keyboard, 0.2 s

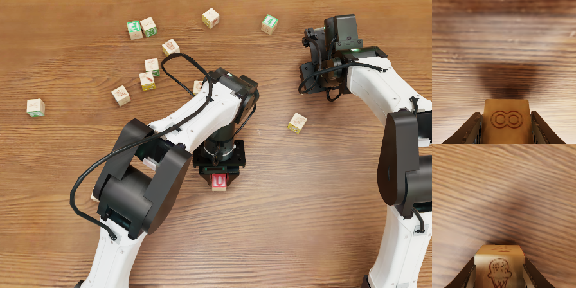R 227 866 472, -13 91 40, 95 1 30, 30. L 13 864 227, 0 91 -41, 100 1 1, 29. Camera 892, 1 94 33, 100 -1 0

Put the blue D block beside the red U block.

R> x30 L> x29
